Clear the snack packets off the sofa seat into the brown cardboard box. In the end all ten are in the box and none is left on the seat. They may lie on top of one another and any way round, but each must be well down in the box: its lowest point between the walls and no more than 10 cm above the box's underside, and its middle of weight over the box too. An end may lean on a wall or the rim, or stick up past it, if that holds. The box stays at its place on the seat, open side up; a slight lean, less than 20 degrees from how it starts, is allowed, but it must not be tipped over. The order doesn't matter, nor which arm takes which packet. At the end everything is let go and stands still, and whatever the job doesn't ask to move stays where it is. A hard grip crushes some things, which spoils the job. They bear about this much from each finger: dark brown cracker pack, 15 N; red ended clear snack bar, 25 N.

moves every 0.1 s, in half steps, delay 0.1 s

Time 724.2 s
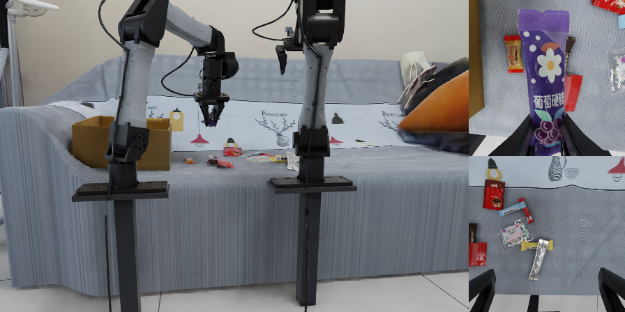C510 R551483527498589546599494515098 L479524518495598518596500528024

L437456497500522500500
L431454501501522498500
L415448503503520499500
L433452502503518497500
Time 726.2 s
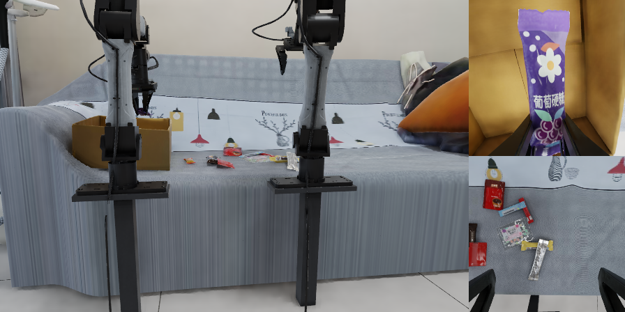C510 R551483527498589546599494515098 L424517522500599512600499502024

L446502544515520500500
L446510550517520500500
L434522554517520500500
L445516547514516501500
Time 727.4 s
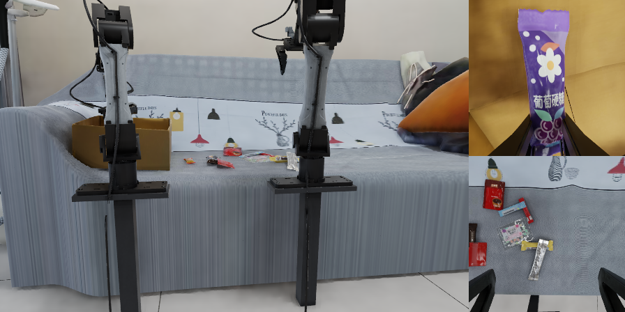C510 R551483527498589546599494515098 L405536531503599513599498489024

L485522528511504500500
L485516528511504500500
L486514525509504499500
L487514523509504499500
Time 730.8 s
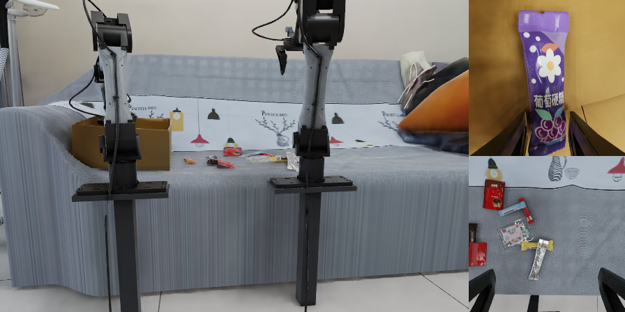C510 R551483527498589546599494515098 L402544536504598518599498486050

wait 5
L500482496
L504466491
L510438485
L516410481502498501500
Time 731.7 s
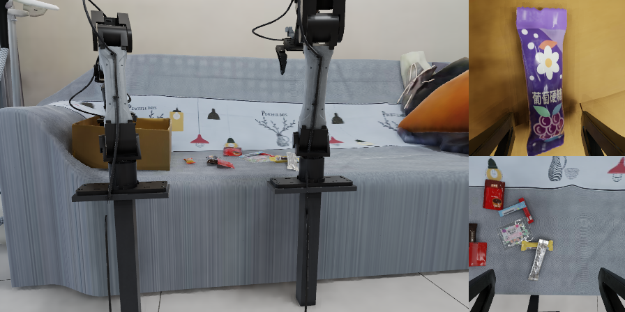C510 R551483527498589546599494515098 L402543535504598517599498486062

L534388474504494500500
L550380466504492500500
L581388458501490496500
L601394456500488496500
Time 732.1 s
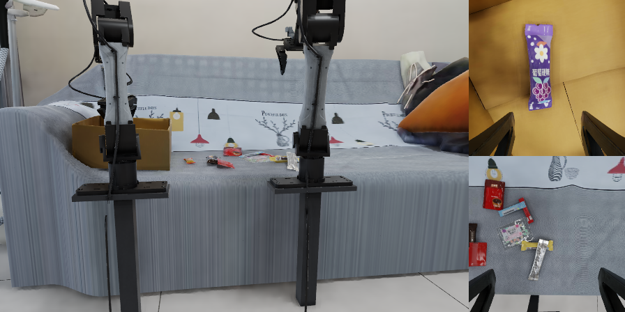C510 R551483527498589546599494515098 L405526533502597522599501487062

L604422459498486495500
L594444464498484495500
L583460468497482497500
L556474477497484497500
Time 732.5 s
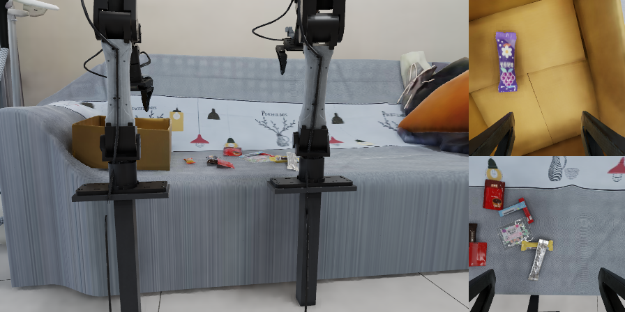C510 R551483527498589546599494515098 L422513529503597525599500489062

L561480481499484497500
L567482483501484498500
L581480484503486499500
L564486484503488499500
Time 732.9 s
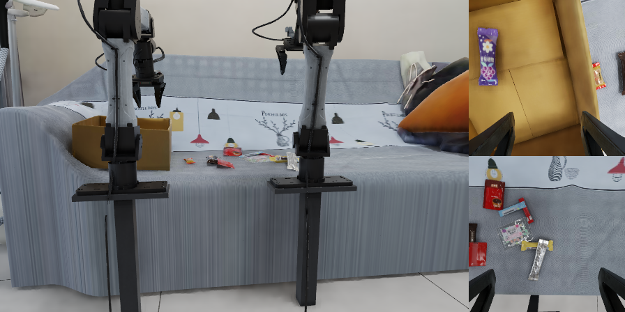C510 R551483527498589546599494515098 L433510527502597525600499493062

L560496485502484501500
L563506486502482501500
L579512484500482500500
L562514485500486500500
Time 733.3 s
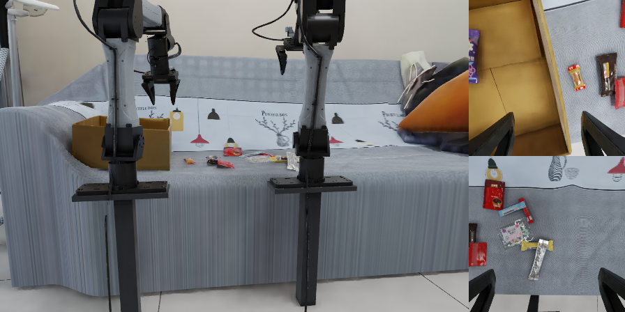C510 R551483527498589546599494515098 L445508525501596527600500496062

L557518490502484501500
L560526494504482501500
L574530497506482500500
L559526502507486498500
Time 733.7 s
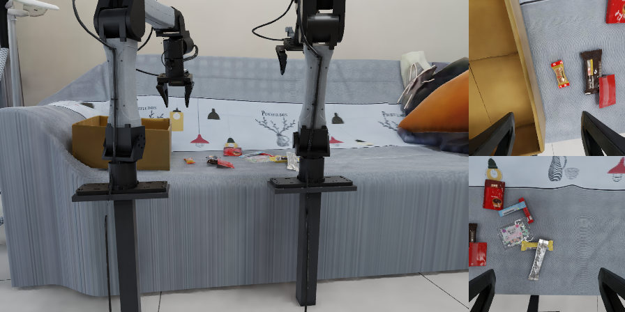C510 R551483527498589546599494515098 L456510522500596526600500499062

L555534508507484498500
L557546509506484500500
L570556508506484502500
L558552510504486501500
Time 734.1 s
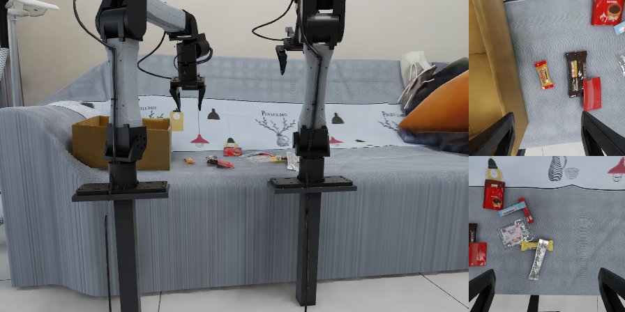C510 R551483527498589546599494515098 L466513521500596529600499503062

L551564513504486501500
L548574514504484501500
L551584511504486501500
L549574513504490501500
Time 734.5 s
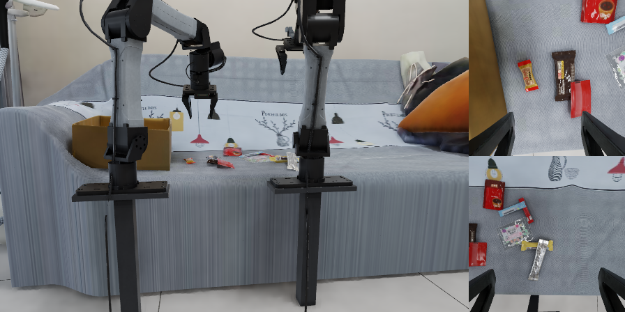C510 R551483527498589546599494515098 L475520520499595531600499506062

L534570513504490501500
L521562517506490502500
L516564513504492501500
L513560510503494503500
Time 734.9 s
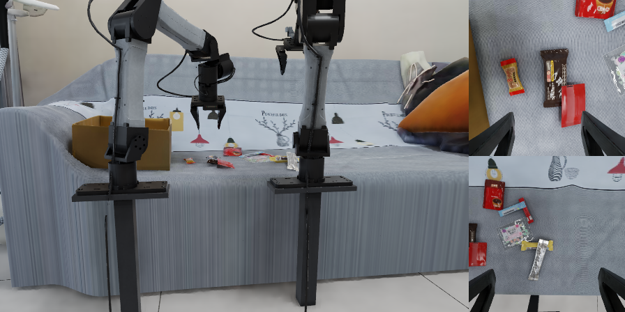C510 R551483527498589546599494515098 L479528521498595532600499509062

L512554509501494503500
L512548509
L510546506
L509546504
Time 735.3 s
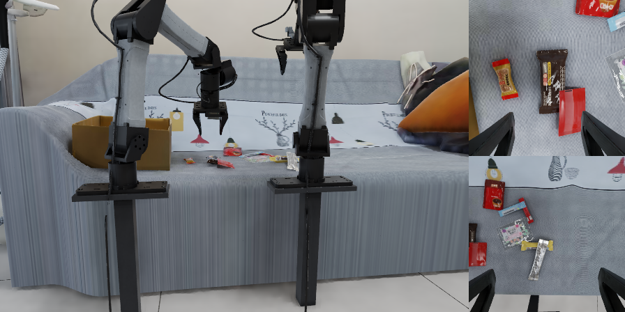C510 R551483527498589546599494515098 L481533522498595532599498511062

L508546501
L506546502
L504542501
L504536501
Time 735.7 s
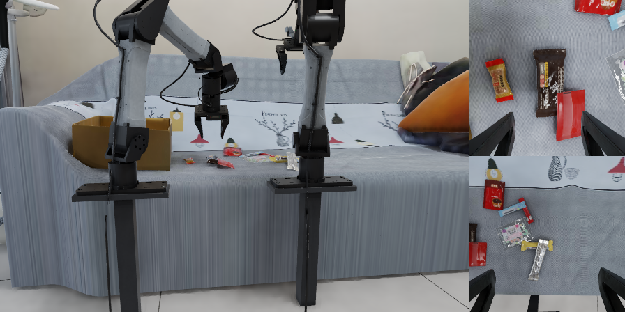C510 R551483527498589546599494515098 L482535522498594533599498511062

L502532501
L502530501
L501530498500498506500
L501530498500498506500
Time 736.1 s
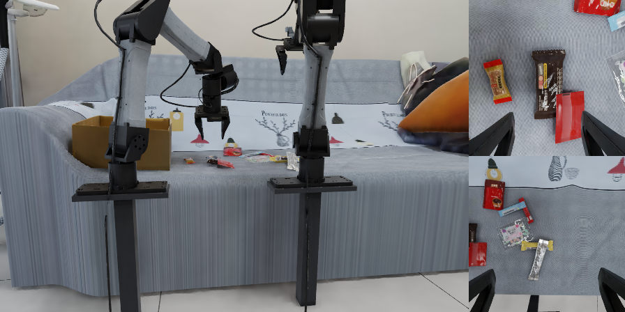C510 R551483527498589546599494515098 L482536522499594533599498511062

L499526497
L499514502
L499504504
hold
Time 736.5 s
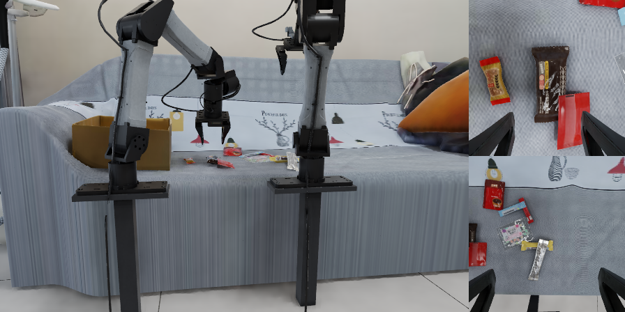C510 R551483527498589546599494515098 L482540522496594533599500512062

hold
hold
hold
L501512513
L502524527
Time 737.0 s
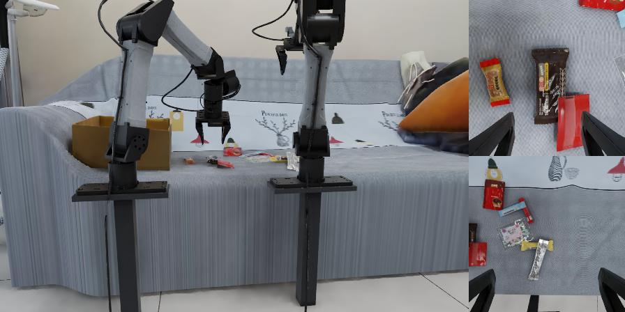C510 R551483527498589546599494515098 L482540522496594533599500512062

L503540531
L505544532
L502540529
L499538519
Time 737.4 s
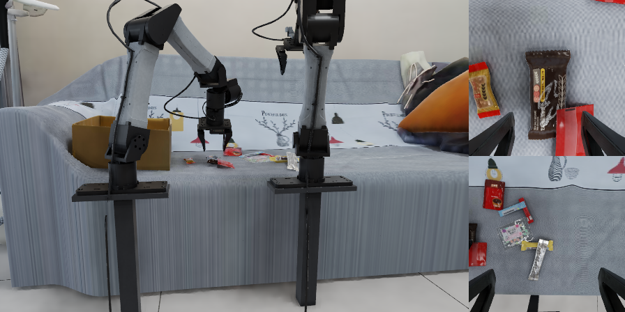C510 R551483527498589546599494515098 L483547525495595532599501513062

L497534512
L499520513
L499516513
L498516510
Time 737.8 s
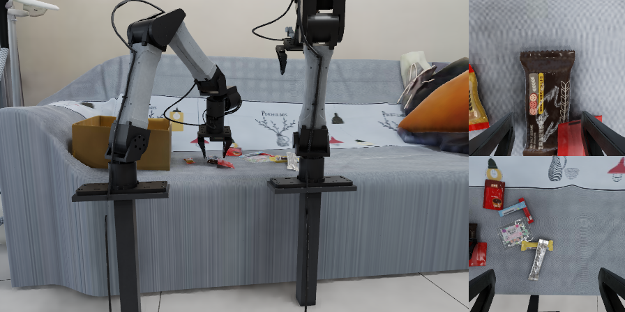C510 R551483527498589546599494515098 L483552525495594533599501513062

L497520507
L495520507
L497520507
L495518507
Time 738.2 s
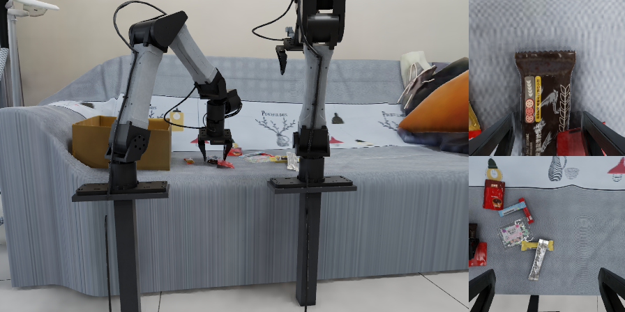C510 R551483527498589546599494515098 L483555526495594533599500513062

L495514507
L495508507
L495504507
L495502507
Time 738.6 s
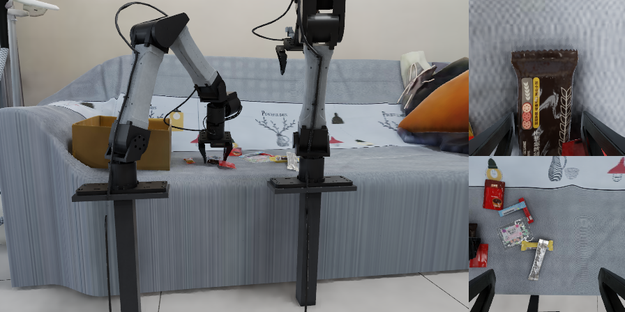C510 R551483527498589546599494515098 L484556526496594533599500513062

L494504504
L494504504
L495502502
hold
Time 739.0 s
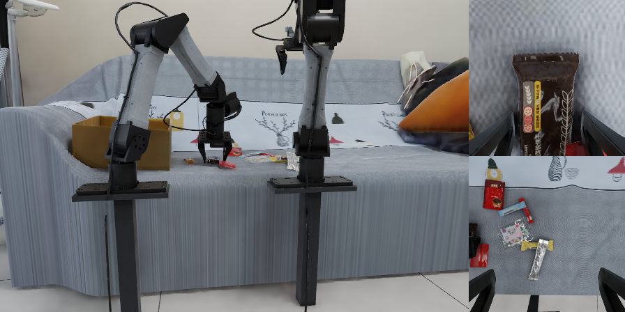C510 R551483527498589546599494515098 L483556527496594534599500512062

hold
L498502499496500499495
L499500497496500499495
L499500497496500499495
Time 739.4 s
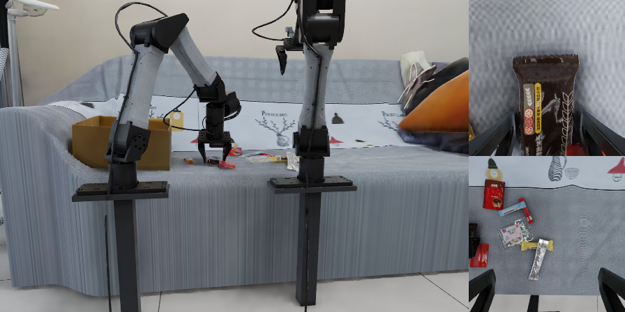C510 R551483527498589546599494515098 L483556527496594534599500511059

L499500497497500501495
L499500497497500501495
L499500497497500501495
L501500498497500501495
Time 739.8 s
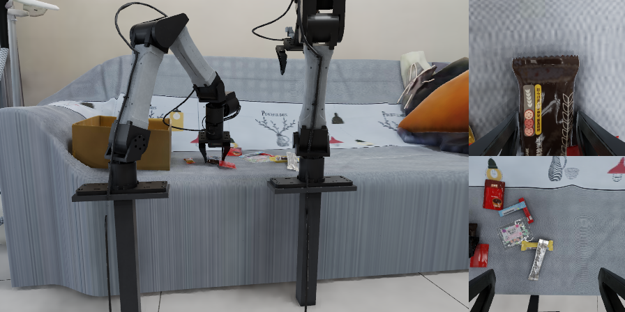C510 R551483527498589546599494515098 L483556527497594534599499512053

L501500498497500501495
L501500498499500502495
L501500498499500502495
L501500498500500500495
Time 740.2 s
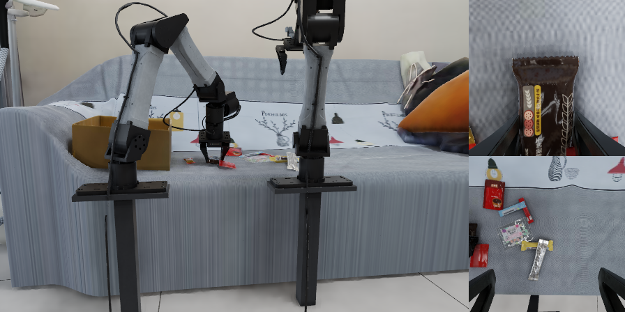C510 R551483527498589546599494515098 L483556527497594533599500512046

L501500498500500500495
L499500497500500500495
L499500497500500500495
hold
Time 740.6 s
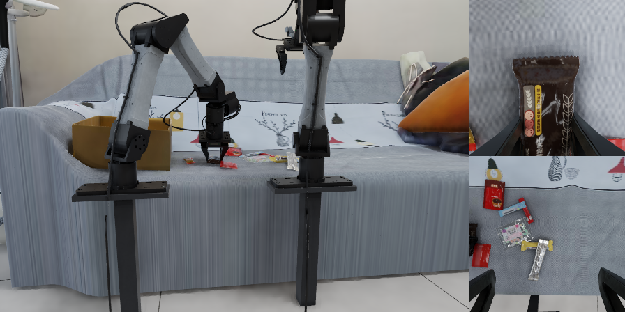C510 R551483527498589546599494515098 L483556527497594533599500512040

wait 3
L498482499
L498466499
L494436500
L490406503
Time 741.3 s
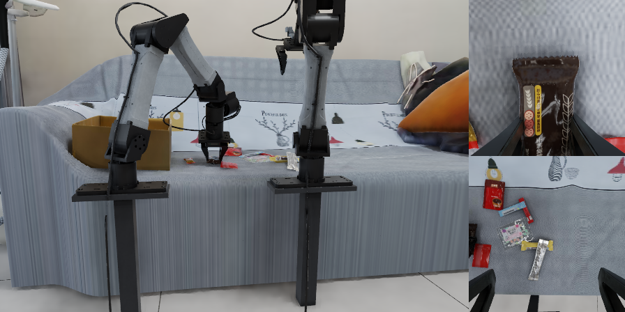C510 R551483527498589546599494515098 L482556526495595531599501511039

L482368512506500496500
L471340519511500494500
L452332520511506494500
L435338511509512495500
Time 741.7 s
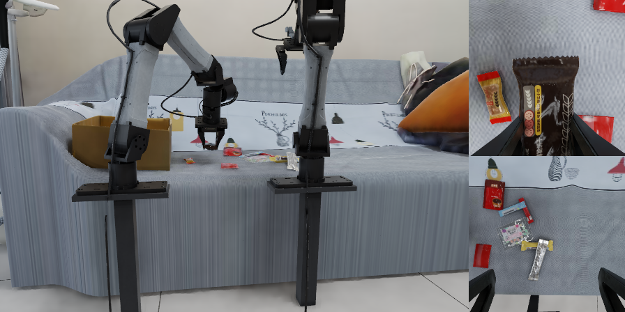C510 R551483527498589546599494515098 L479542527494595531599502512039

L417352508505520498500
L409362507505526498500
L415386508507528498500
L424404507507530498500
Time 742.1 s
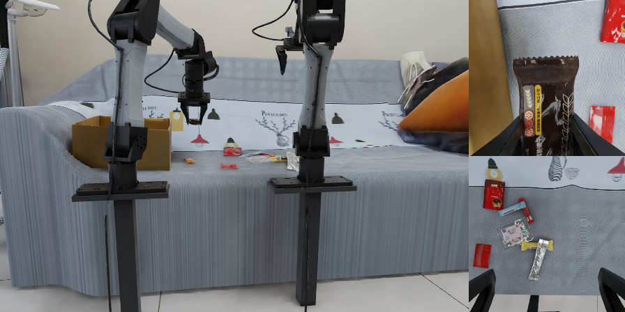C510 R551483527498589546599494515098 L464523531495595532600502509039

L435418507510530497500
L458432507510526495500
L456438515513524494500
L449440521516526493500
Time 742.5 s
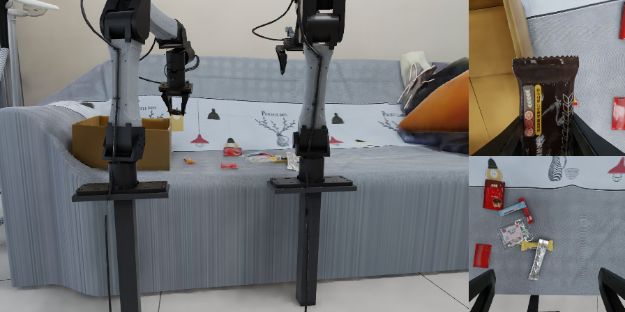C510 R551483527498589546599494515098 L452517531496596529600504500039

L433440528517526494500
L452444524519522495500
L457458528519524495500
L457474533519526495500
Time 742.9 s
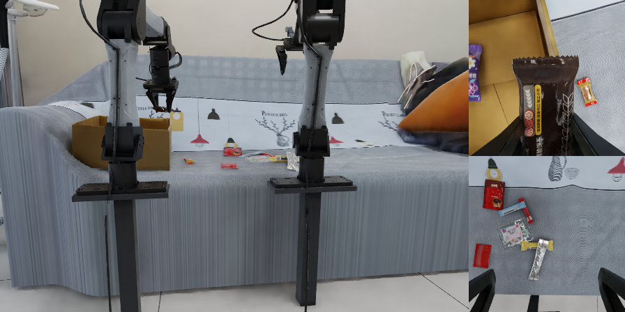C510 R551483527498589546599494515098 L440515533498596529600504493039

L441484541521526495500
L455486543521522495500
L468508548521524495500
L474532550519526497500
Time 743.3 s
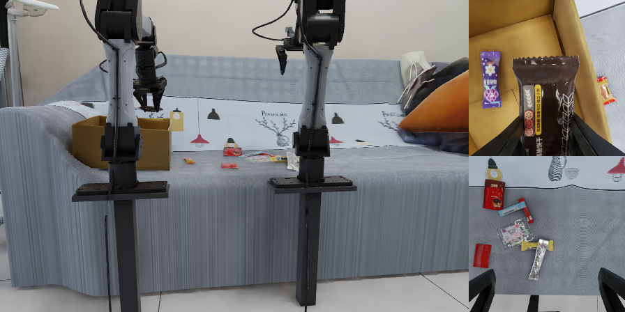C510 R551483527498589546599494515098 L430514535501595531599503486039

L466552553517526496500
L471538551517520496500
L481540555520520497500
L487544555522522498500
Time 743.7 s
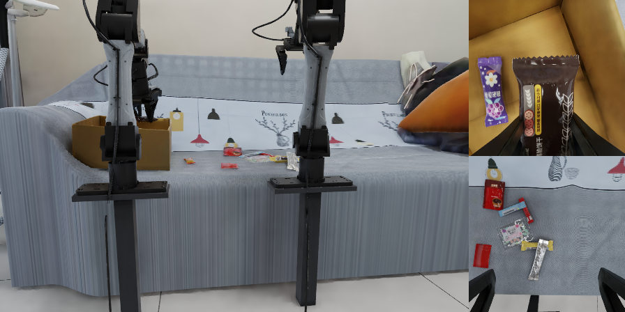C510 R551483527498589546599494515098 L424524538504595530598502478039

L487556555520520497500
L486544552520516497500
L492534553520514497500
L497524551523512496500
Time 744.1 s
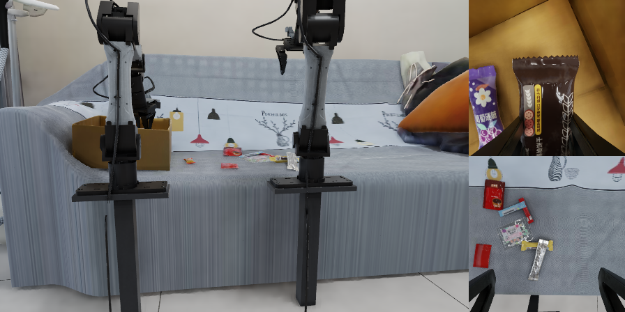C510 R551483527498589546599494515098 L422535540507595530596502472039

L499524547520512497500
L500524539519510497500
L501518537519508497500
L501510537517506496500
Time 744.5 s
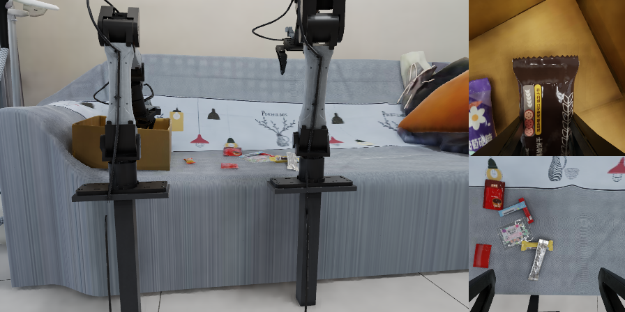C510 R551483527498589546599494515098 L421541543508594532595503468039

L501506535517506496500
L500506534517506496500
L500504532517506496500
L501506530515504495500
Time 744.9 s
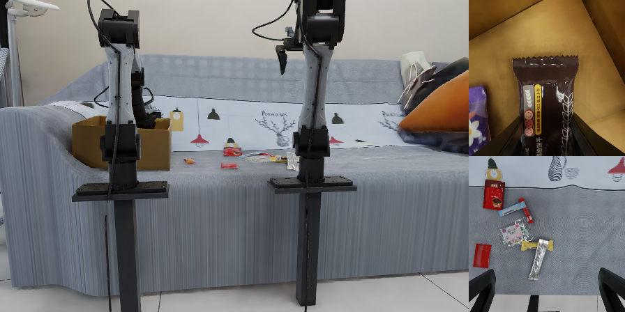C510 R551483527498589546599494515098 L421543544508594533594503467039

L502504527514504497500
L503498525514504497500
L504494523512504496500
L504494523512504496500
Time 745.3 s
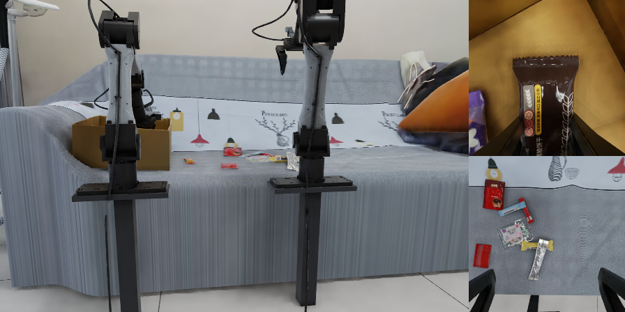C510 R551483527498589546599494515098 L421545545508594534594504467039

L504494523512504496500
L504494523512504496500
L503494520512502496500
L501496513508502497500
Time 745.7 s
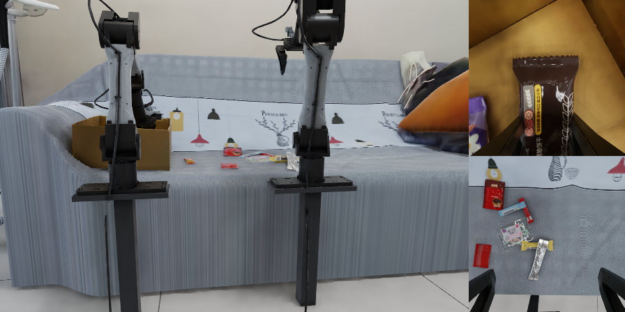C510 R551483527498589546599494515098 L421545547509593536594504466039

L501496509
L500496504
hold
hold
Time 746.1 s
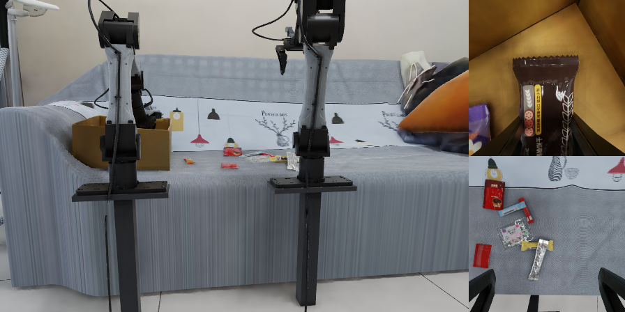C510 R551483527498589546599494515098 L421544548511592539594504465039

hold
hold
L499500497500500500535
L499500497500500500536
L501500498500500500520
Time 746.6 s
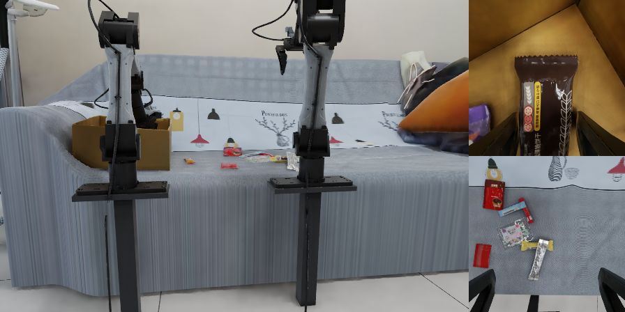C510 R551483527498589546599494515098 L421544548511591539594504465063

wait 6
L502484494
L504468491
L507440483500498500500
L509412476498496499500
L516376470500492500500
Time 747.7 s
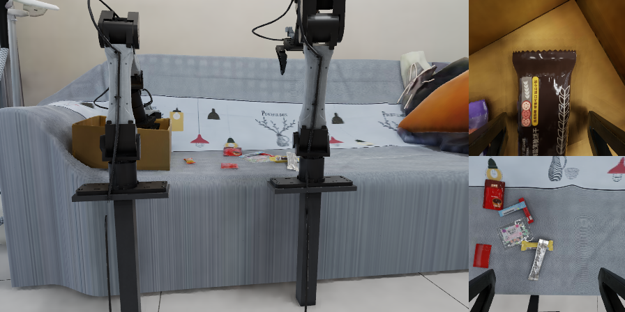C510 R551483527498589546599494515098 L421543546511592537594503465073

L521352469502488501500
L536346456500482500500
L551352441496478500500
L570372426492474499500
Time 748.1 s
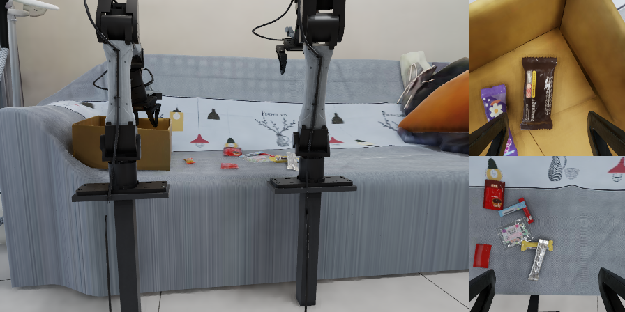C510 R551483527498589546599494515098 L425525544511591540595503468073

L579388419489470500500
L577416423491470501500
L570438431491470501500
L561454438493468502500
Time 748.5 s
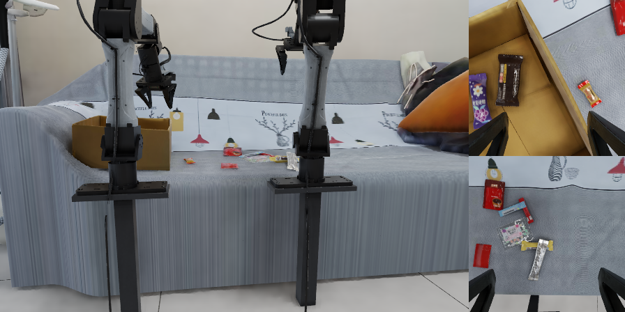C510 R551483527498589546599494515098 L440510535510592538596500473073

L532462457497472503500
L534468462500472504500
L542472463502472505500
L559476459503472503500
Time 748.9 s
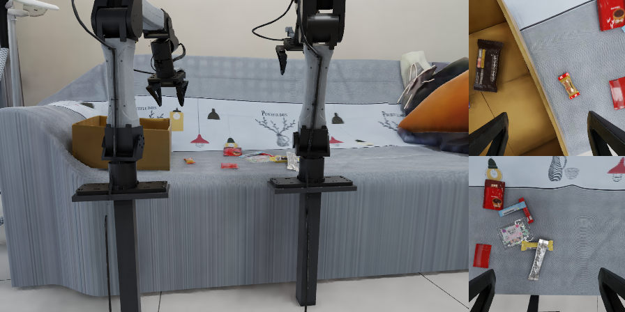C510 R551483527498589546599494515098 L450509528508594534598499481073

L540480464503476503500
L533492466500474504500
L535504464500472504500
L553512458500472504500
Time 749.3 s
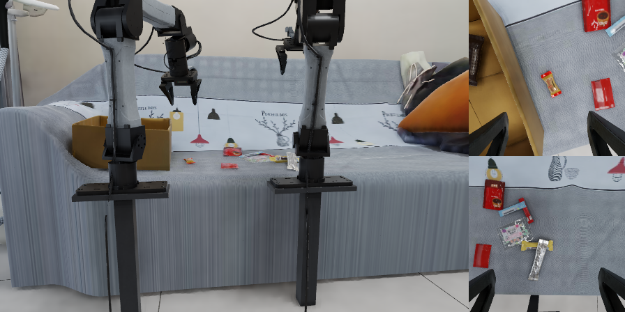C510 R551483527498589546599494515098 L460509524506594535599499486073

L537506467500476504500
L530506477505474504500
L533514481505472504500
L550526477504472506500
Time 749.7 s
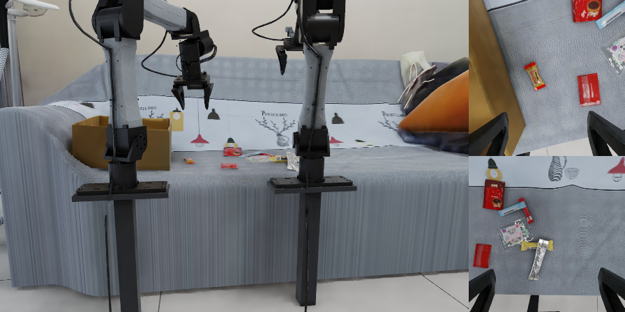C510 R551483527498589546599494515098 L470512519504595532600499492073

L539518487505478504500
L536526497505476504500
L537536497505474504500
L550546492505474504500
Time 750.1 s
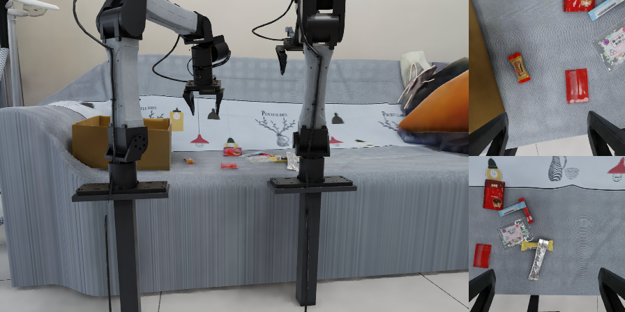C510 R551483527498589546599494515098 L478516514502595531600498497073

L541534494505480504500
L537536499507478505500
L536540501509478504500
L542550497509478506500
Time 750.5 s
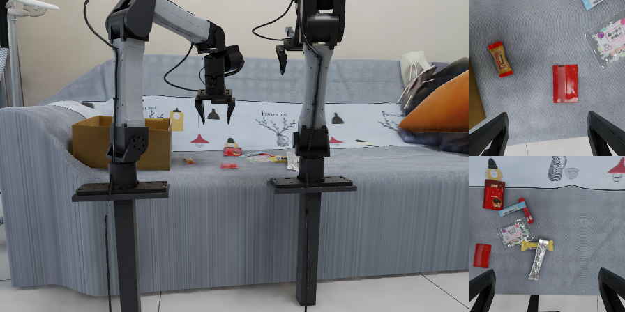C510 R551483527498589546599494515098 L487523512501595530600498503073

L535542499507482505500
L524536505509482504500
L513530510509484504500
L510532506509486506500
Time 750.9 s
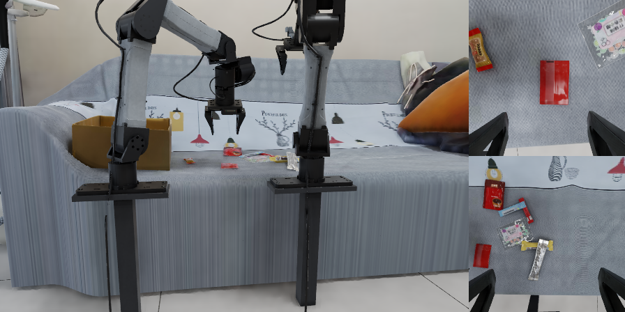C510 R551483527498589546599494515098 L493531510499596529600498507073

L510530506509490506500
L508526507509490506500
L505520509509492506500
L503516510509492506500
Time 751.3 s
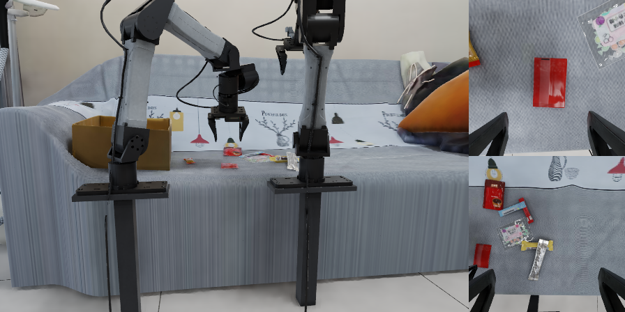C510 R551483527498589546599494515098 L495536509499596529600498509073

L502516507508492507500
L500516506508492507500
L502518505507492509500
L498512506507492509500
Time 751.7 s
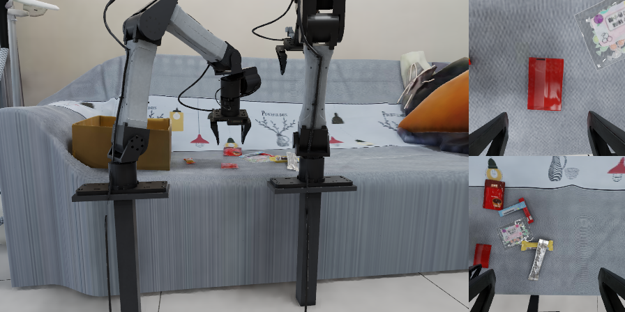C510 R551483527498589546599494515098 L497538509500595530599497510073

L495508507507492509500
L493502508508494507500
L493500508508494507500
L491500507508494507500
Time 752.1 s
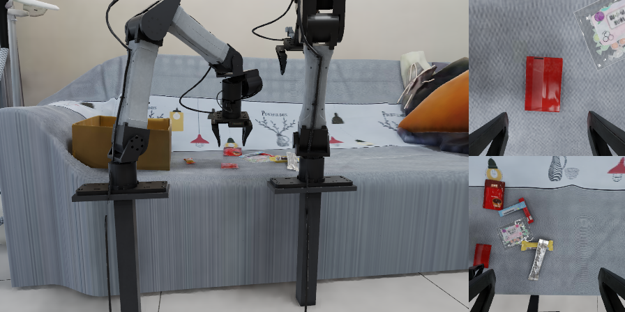C510 R551483527498589546599494515098 L498540509499595530599497510073

L491500507507494509500
L491500505506494507500
L492500503504496506500
L495498502
